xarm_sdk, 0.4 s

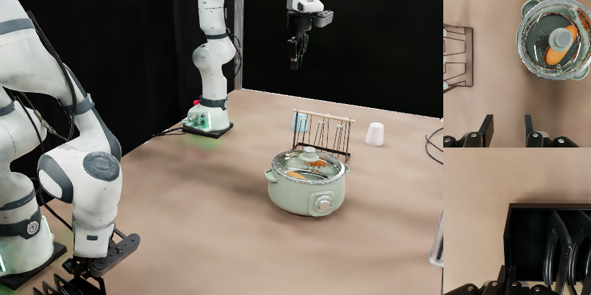R 229 -537 71, -34 6 -94, -13 -99 -1, 4. L 459 251 429, 0 0 -100, -1 -100 0, 36. Camera 873 -1074 761, -42 80 -42, 89 46 0
right.set_servo_cartesian([228.8, -537.1, 71.4, -179.2, 20.3, -7.2])
right.set_gripper_position(42)
left.set_servo_cartesian([459.1, 251.4, 429.5, 180.0, 0.2, -0.3])
left.set_gripper_position(343)

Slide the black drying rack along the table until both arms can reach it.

right.set_servo_cartesian([233.6, -474.9, 73.6, -178.7, 20.6, -6.6])
right.set_gripper_position(0)
left.set_servo_cartesian([459.0, 251.3, 429.5, 179.9, 0.3, -0.4])
left.set_gripper_position(347)
